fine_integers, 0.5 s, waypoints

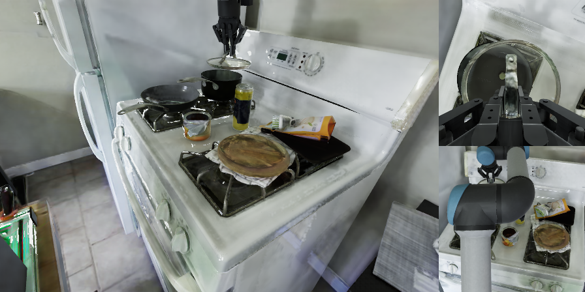R 763 334 222, 14 4 -99, 35 -94 1, 15. Camera 256 -346 350, 49 68 -54, 83 -55 5
76291,33445,22237,-30719,-5616,-2229,1462

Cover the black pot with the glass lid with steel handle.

75863,36880,22426,-30456,-6659,-2255,40
